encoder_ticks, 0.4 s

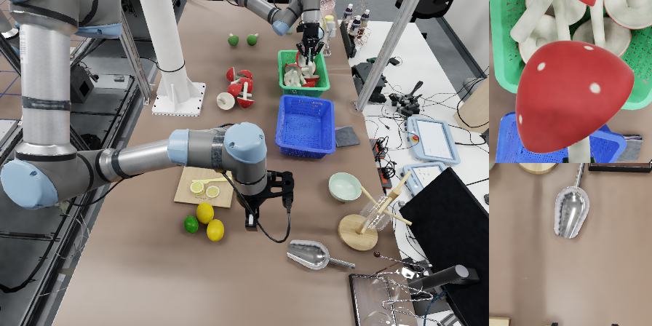R joints 101 -96 110 -107 131 -8, 434 -835 332, 10 -6 -99, -1 -100 5, 52. L joints -53 -146 -66 -128 -134 -173, 673 33 246, 9 -49 -87, 98 19 -1, 20. Camera 420 -1130 1011, -3 57 -82, 100 6 1
3194,961,3305,835,3544,1953,52,1451,391,1302,594,527,81,20

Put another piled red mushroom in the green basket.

3194,961,3305,835,3544,1953,52,1453,376,1382,526,528,79,0
